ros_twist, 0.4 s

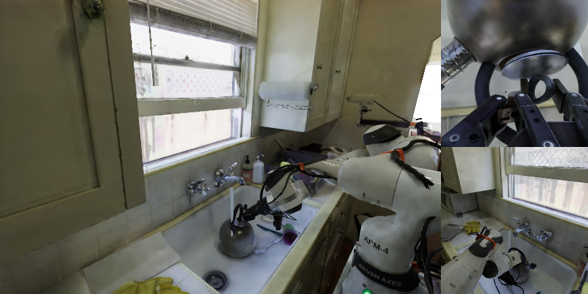R 533 -121 -5, 71 36 -60, -36 92 13, 32. Camera 0 616 614, 65 -71 -28, -73 -68 1

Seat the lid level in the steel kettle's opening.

twist: {linear: {x: 0.023, y: 0.007, z: -0.004}, angular: {x: 0.00, y: 0.00, z: 0.00}}
gripper: {position: 0.000}
